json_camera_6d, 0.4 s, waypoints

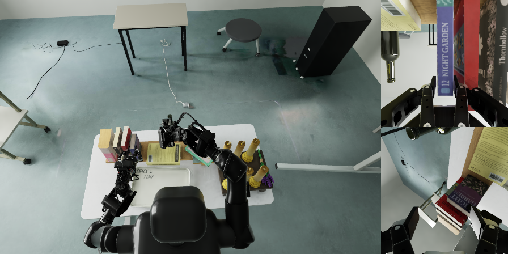R -150 26 1136, -55 -4 84, 9 99 11, 76. L -334 122 1236, -3 -70 72, -100 2 -2, 35. Camera 1383, 0 -53 -85
{"right": {"position": [-0.150, 0.026, 1.136], "rotation": [0.833, -0.136, 0.537, 0.093, 0.990, 0.105], "gripper": 0.076}, "left": {"position": [-0.334, 0.122, 1.236], "rotation": [0.002, 0.716, 0.698, -1.000, 0.022, -0.020], "gripper": 0.035}}

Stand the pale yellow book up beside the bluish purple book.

{"right": {"position": [-0.151, 0.026, 1.136], "rotation": [0.833, -0.136, 0.537, 0.094, 0.990, 0.105], "gripper": 0.076}, "left": {"position": [-0.332, 0.154, 1.205], "rotation": [0.083, 0.702, 0.707, -0.997, 0.060, 0.058], "gripper": 0.034}}
